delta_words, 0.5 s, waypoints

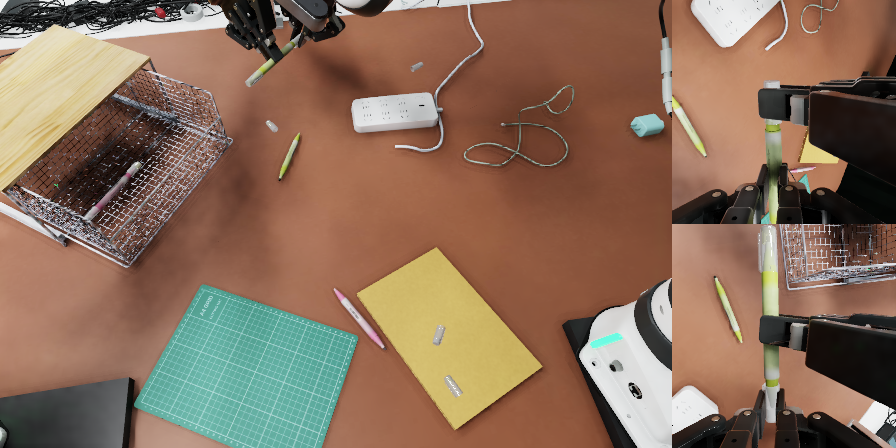R -77 469 683, -33 92 24, -76 -40 51, 13. L -120 469 635, 54 69 -48, 58 -72 -39, 12. Camera 716, -2 85 53, 100 3 0

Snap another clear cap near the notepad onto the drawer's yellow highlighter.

R left 7 near 9 ccw 1 close 13 L right 2 down 1 away 6 tipaway 1 ccw 2 close 12
